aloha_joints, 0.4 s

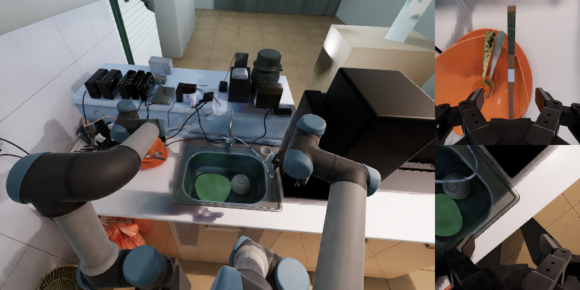R joints -204 -117 115 -89 -91 17, 329 -253 305, 0 -2 -100, -66 -75 1, 85. L joints -173 -74 100 -116 -90 102, 549 449 151, 0 -1 -100, -100 10 0, 68. Camera -122 6 973, 67 3 -74, 8 -100 2
[-3.026, -1.288, 1.745, -2.023, -1.575, 1.784, 0.80, -3.556, -2.039, 2.015, -1.556, -1.585, 0.301, 1.00]

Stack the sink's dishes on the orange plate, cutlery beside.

[-3.022, -1.264, 1.780, -2.084, -1.575, 1.788, 0.24, -3.556, -2.039, 2.015, -1.556, -1.585, 0.301, 1.00]
